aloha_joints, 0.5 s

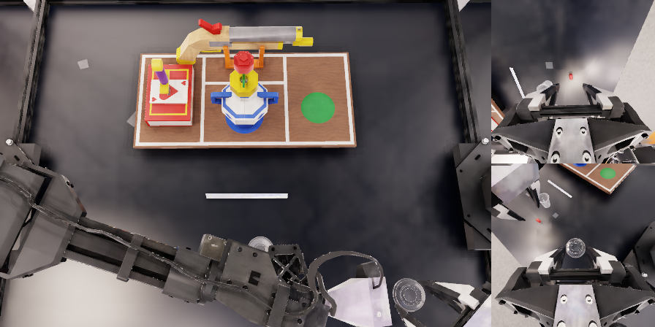R joints 67 7 40 -43 72 141, -166 -246 83, 52 49 -70, 67 -74 -1, 46. L joints -18 45 -32 -1 79 -21, -167 -53 58, 0 2 -100, -100 -5 0, 57. Camera -131 -2 693, 27 1 -96, 0 -100 -1
[-0.318, 0.778, -0.567, -0.009, 1.372, -0.366, 0.95, 1.175, 0.130, 0.694, -0.757, 1.257, 2.454, 0.76]

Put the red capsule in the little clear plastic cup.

[-0.316, 0.792, -0.524, -0.008, 1.308, -0.440, 0.67, 1.175, 0.130, 0.694, -0.757, 1.257, 2.454, 0.70]
